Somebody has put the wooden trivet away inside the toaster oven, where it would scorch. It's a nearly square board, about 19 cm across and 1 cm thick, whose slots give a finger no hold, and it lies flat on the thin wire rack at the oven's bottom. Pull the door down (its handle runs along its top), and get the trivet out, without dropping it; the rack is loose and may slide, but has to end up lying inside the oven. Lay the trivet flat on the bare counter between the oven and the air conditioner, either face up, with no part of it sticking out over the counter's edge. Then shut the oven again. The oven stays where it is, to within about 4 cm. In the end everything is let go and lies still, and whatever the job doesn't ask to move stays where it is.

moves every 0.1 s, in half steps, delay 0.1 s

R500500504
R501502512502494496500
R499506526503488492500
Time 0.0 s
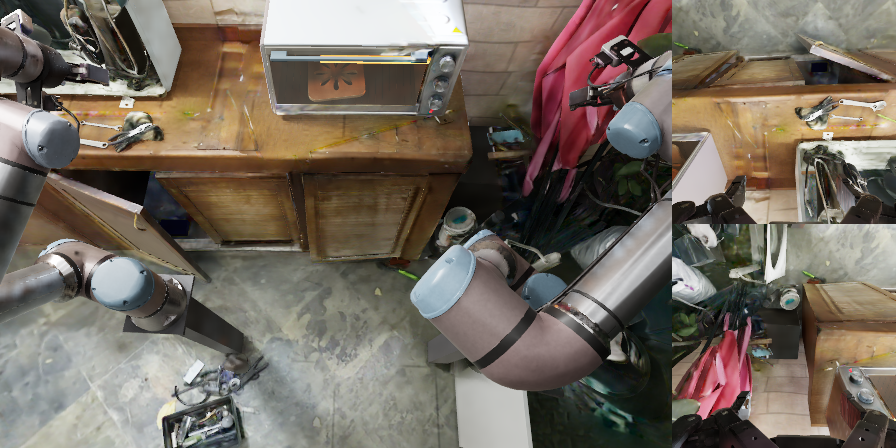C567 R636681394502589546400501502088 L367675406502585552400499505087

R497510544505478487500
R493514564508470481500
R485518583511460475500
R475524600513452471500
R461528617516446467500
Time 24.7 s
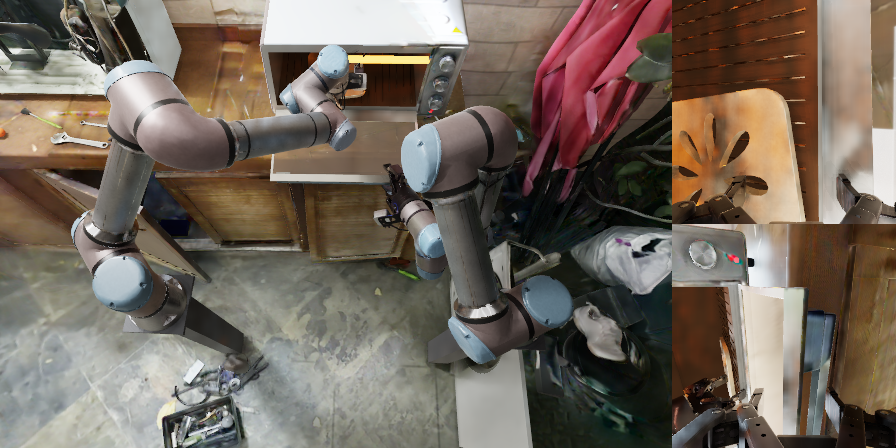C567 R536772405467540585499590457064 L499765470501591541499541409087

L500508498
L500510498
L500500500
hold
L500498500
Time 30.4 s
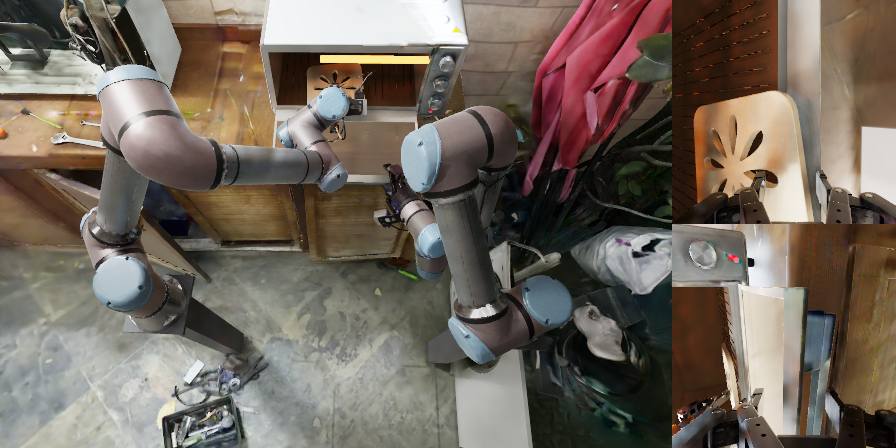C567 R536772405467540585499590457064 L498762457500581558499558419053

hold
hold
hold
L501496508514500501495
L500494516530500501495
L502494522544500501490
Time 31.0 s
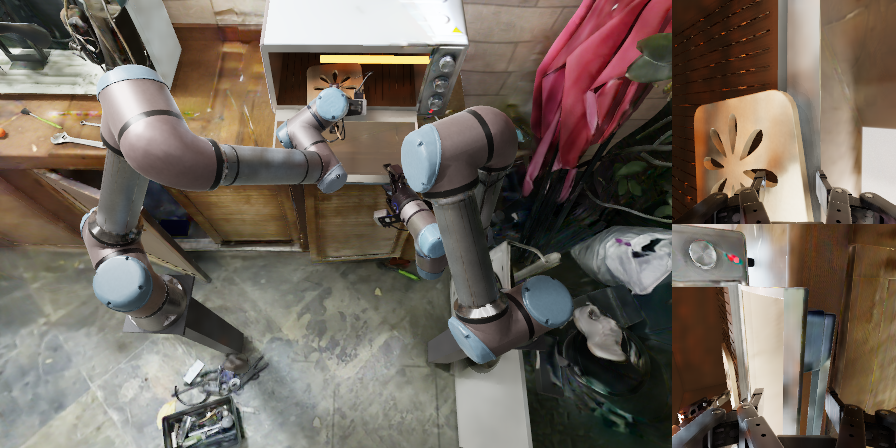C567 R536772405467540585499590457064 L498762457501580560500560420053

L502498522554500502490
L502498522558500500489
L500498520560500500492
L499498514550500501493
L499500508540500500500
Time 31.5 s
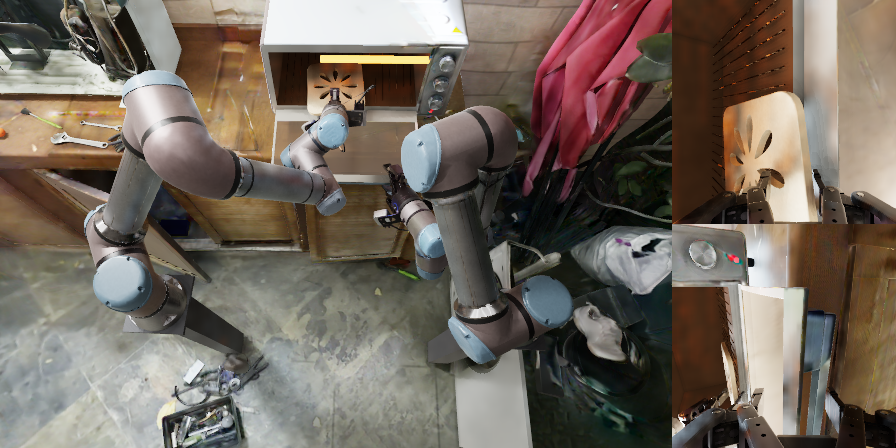C567 R536772405467540585499590457064 L499761461501561579499579439042

L498500504528500501500
L500502502518500500500
L500498500514500501500
L500492500510500501500
L502480502510500501491
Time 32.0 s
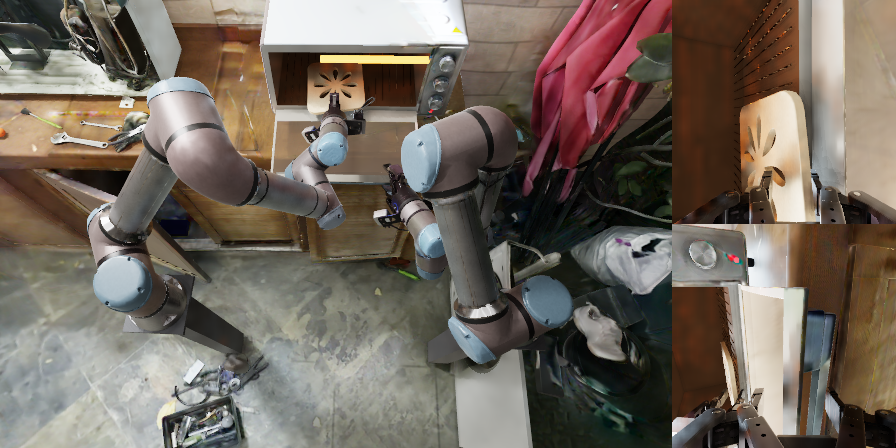C567 R536772405467540585499590457064 L498761462501549587499587451039

L502468502512500501491
L502460502512500499486
L502454502512500499486
L502448502512500499487
L502444502512500499491
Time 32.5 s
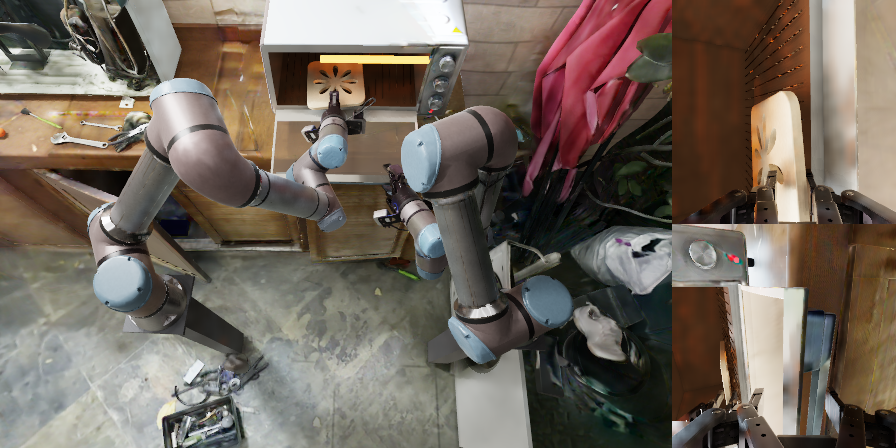C567 R536772405467540585499590457064 L498757462500544590499590456028

L504442502510500499491
L504442502510500499493
L504440502508500499492
L504440502506500499494
L504454502504500500481
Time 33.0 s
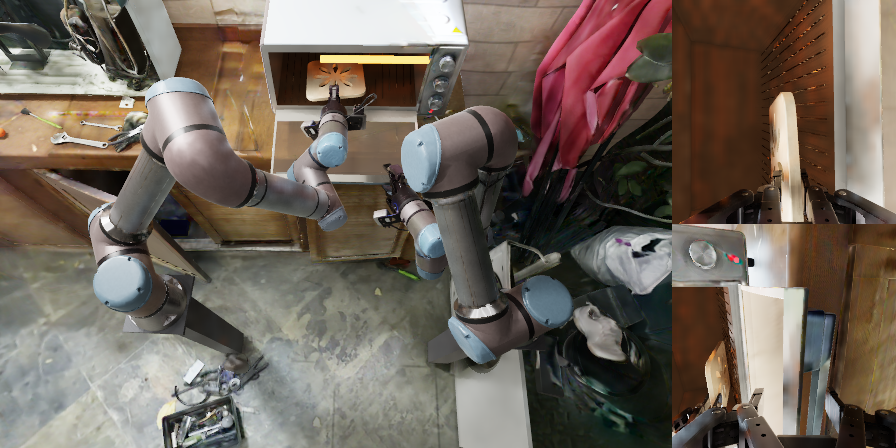C567 R536772405467540585499590457064 L498749463501539592499592461019

L504468500502500500482
L504480500502500500484
L504488500500500500485
L504492500500500500488
L502496500500500500488
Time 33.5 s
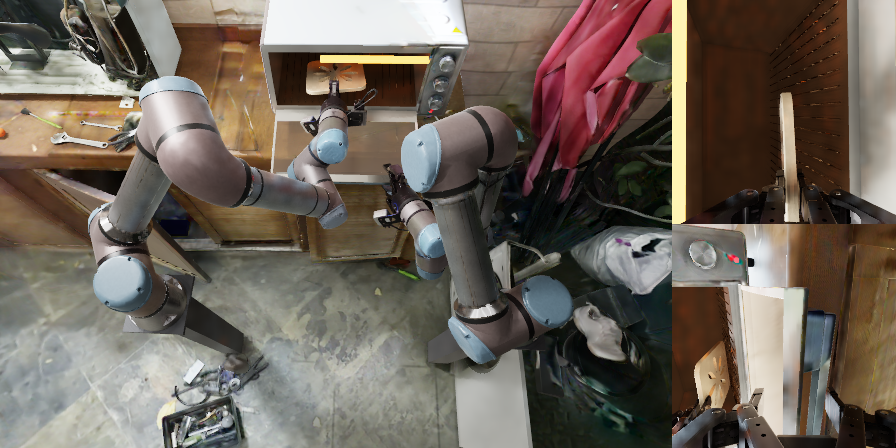C567 R536772405467540585499590457064 L498744463500538593499593462012

L502496498500500500488
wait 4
L499492492
L500484484
L498472466496500500490
L497464449492500499490
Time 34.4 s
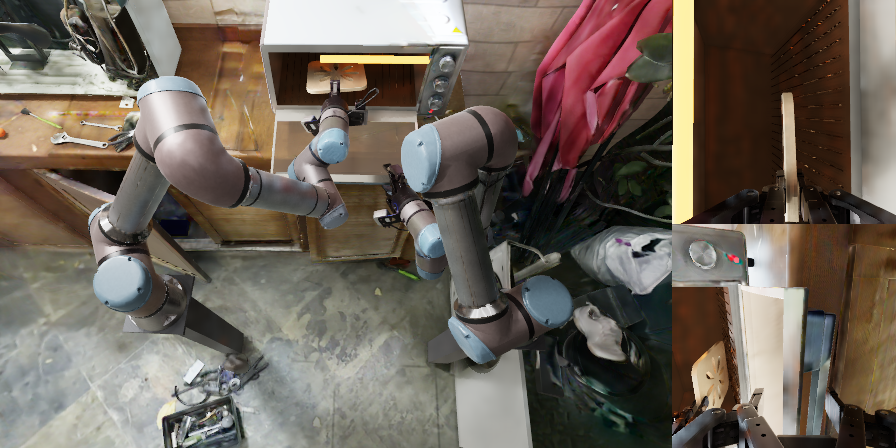C567 R536772405467540585499590457064 L499742462501538593499593462012

L498452427484500500490
L498444409478500500490
L497438395474500501490
L496434387470500501490
L494432383468500501490
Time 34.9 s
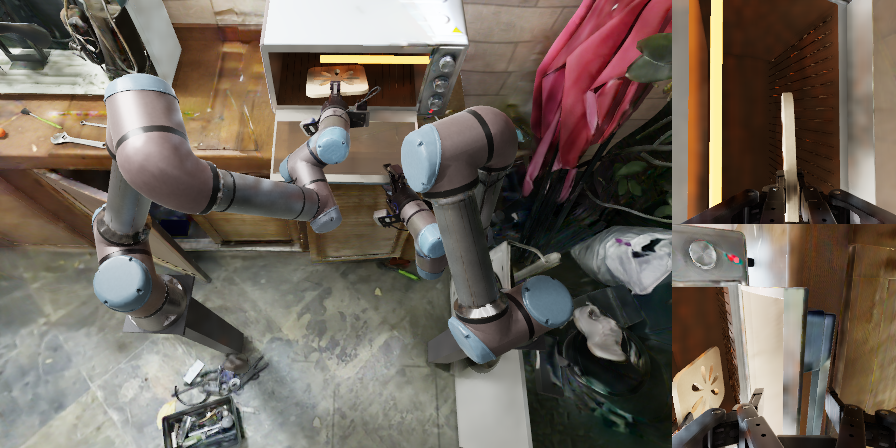C567 R536772405467540585499590457064 L499735451501545589499589455012

L493432381468500501490
L493432381468500501490
L493432381468500501490
L493432381466500502490
L495430381466500500490
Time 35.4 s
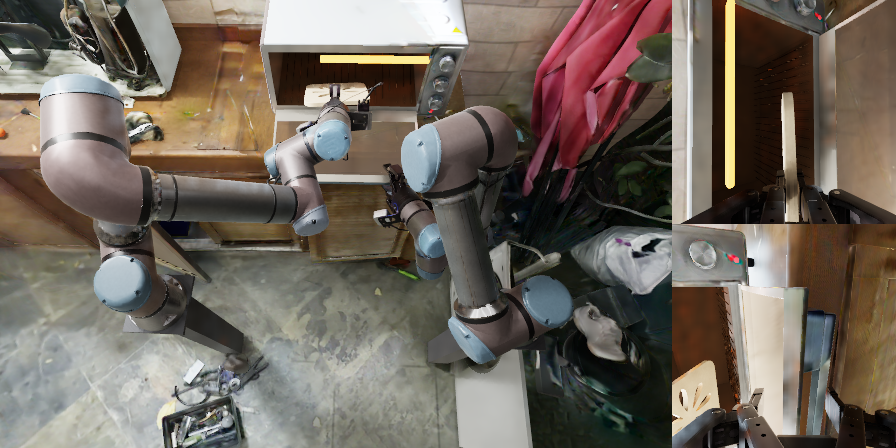C567 R536772405467540585499590457064 L499725433501560580499580440012

L496446409474500501490
L497462437482500500490
L498480464490498501490
L498490482
L499496492
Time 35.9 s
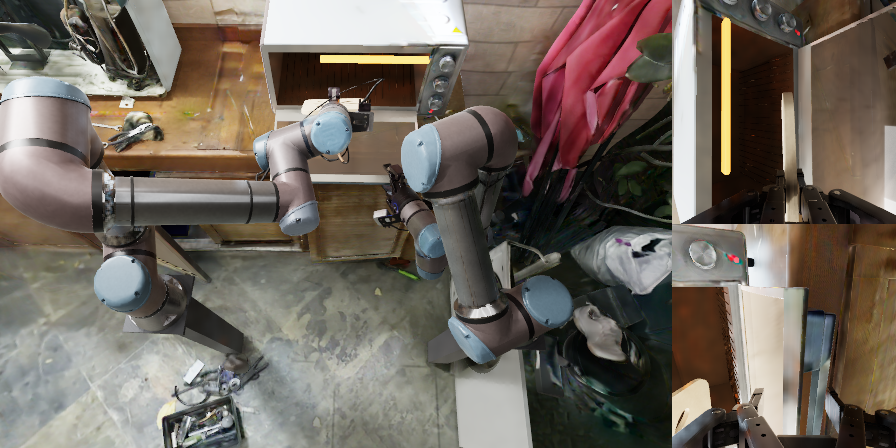C567 R536772405467540585499590457064 L498717421500569572499572431012

hold
hold
hold
hold
hold
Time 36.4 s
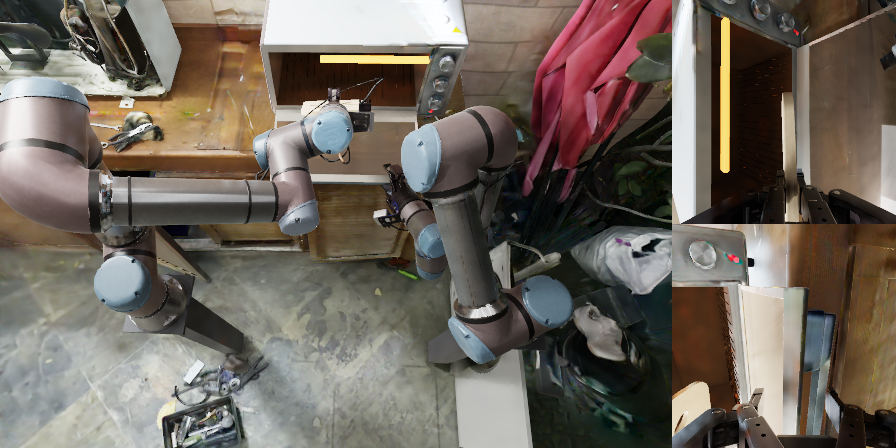C567 R536772405467540585499590457064 L498717420500570571499571430012

L485498504
L444494514
L383490524
L312492532
L245496531
L284500523
L249510514502500498490
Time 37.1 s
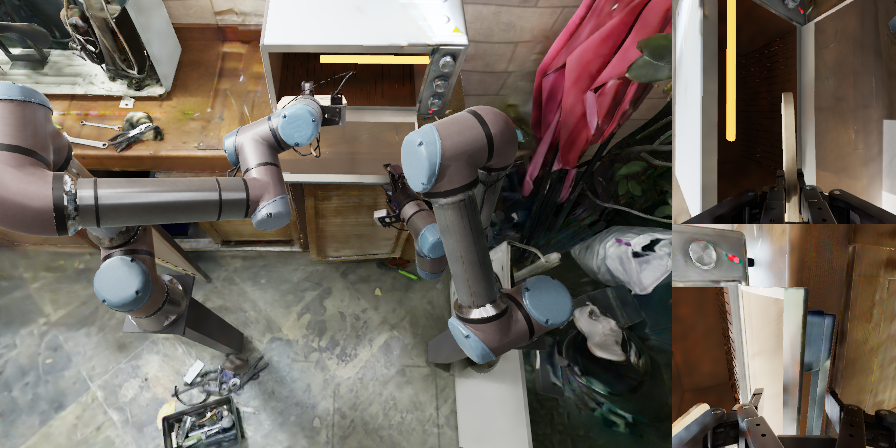C567 R536772405467540585499590457064 L479715423500570572499572430012

L225524499
L277524496
L256538484504500498490
L254552472
L306544473
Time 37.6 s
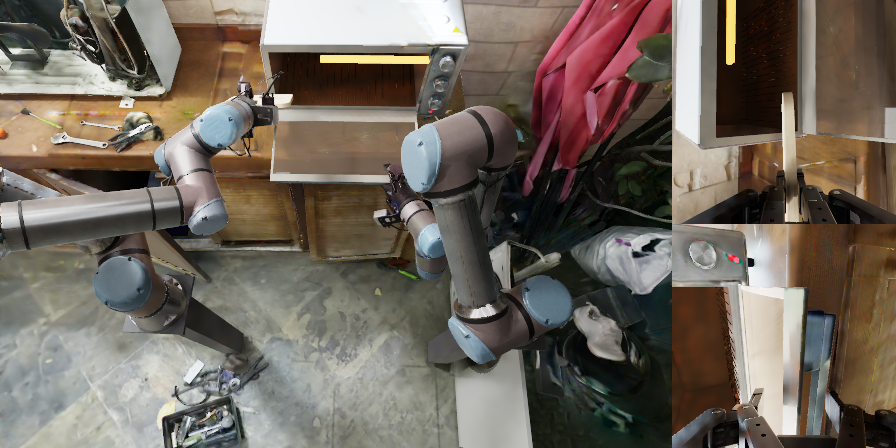C567 R536772405467540585499590457064 L438718424501569572500572431012

L308552468504500500490
L333552464
L364546470504500502490
L404536476
L441524486
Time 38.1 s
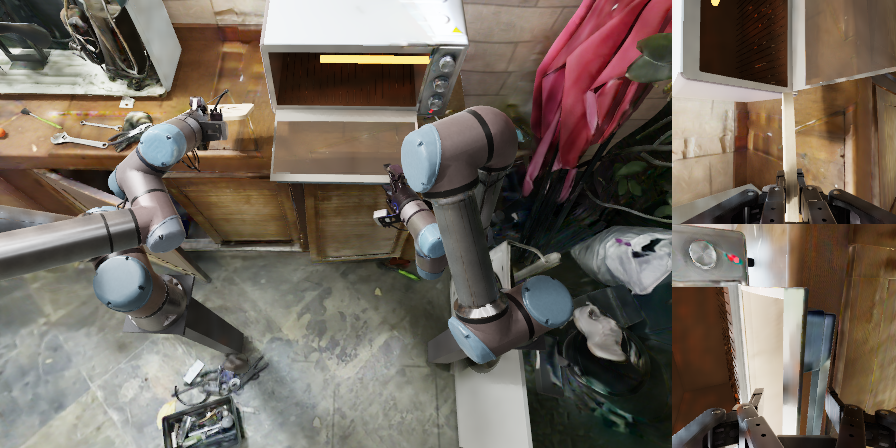C567 R536772405467540585499590457064 L414724419501568574500574432012

L469514491
L484508496
L492506497
L496504500
L498504500
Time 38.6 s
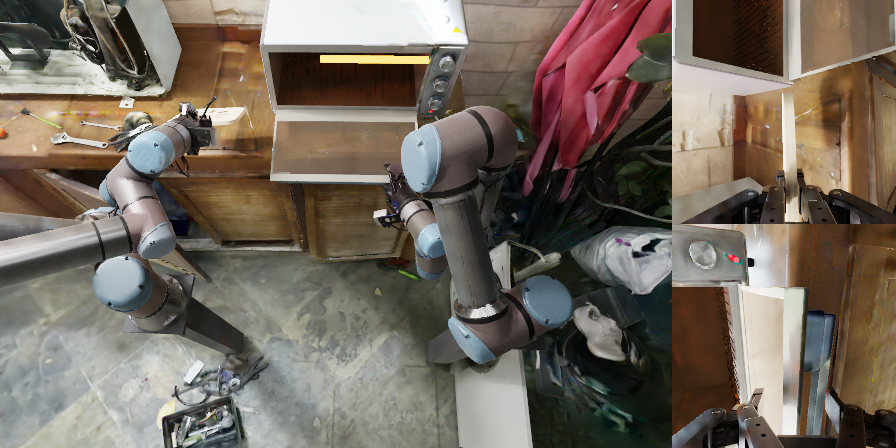C567 R536772405467540585499590457064 L409726418500567574499574433012

hold
hold
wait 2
L499506510502500500490
L498512520504500498490
L497518530506500499490
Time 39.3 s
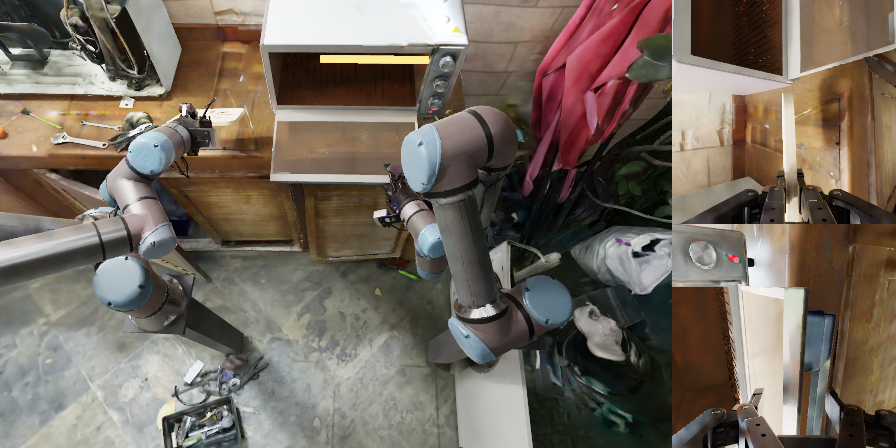C567 R536772405467540585499590457064 L409727418500567574499574433012

L496522536506500499490
R500492502 L498524538508502499490
R500486504 L498526540508502501490
R500486504 L497520532506500501490
R500476504 L497520532506500501490
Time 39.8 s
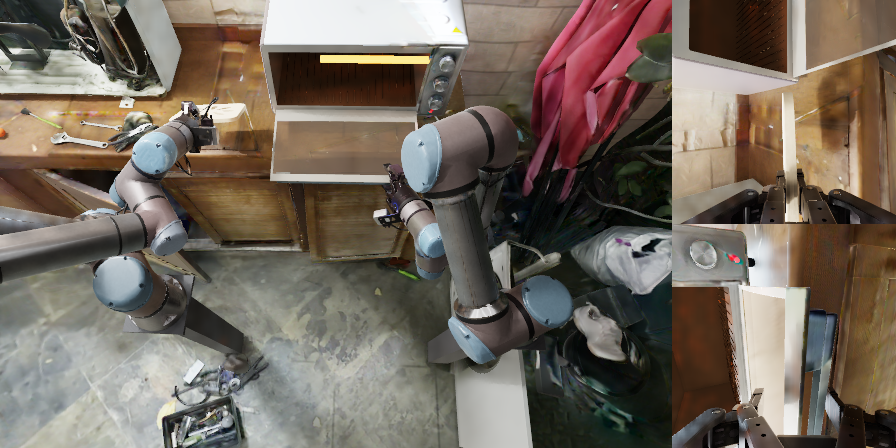C567 R536771405467540585499590457064 L408731424501564577499577436012

R500468504 L497520532
R502460504 L496522536506500499490
R502454504 L498524538508500499490
R501450506 L498524540508500499490
R501448506 L498526540508500499490
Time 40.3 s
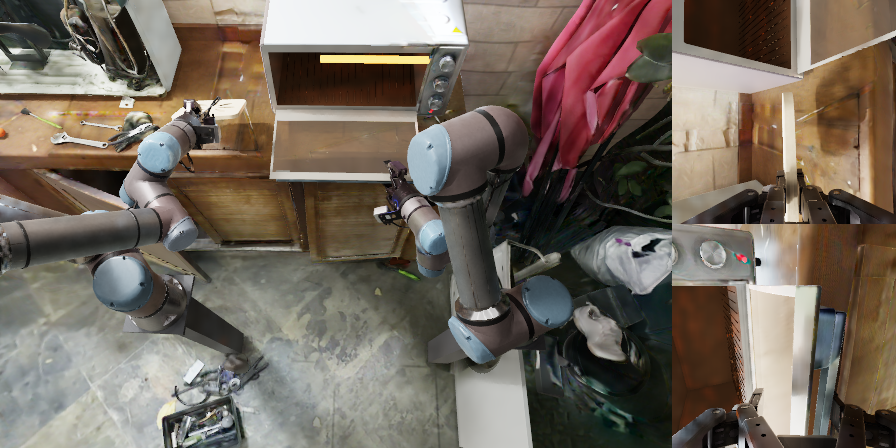C567 R535767406467541585499590457064 L408734429501562579499579438012

R501460506 L497520532506500501490
R501460506 L497520532506500501490
R501460508 L497518532506500501490
R503456510 L498520536506500499490
R503452512 L500520540508500499490
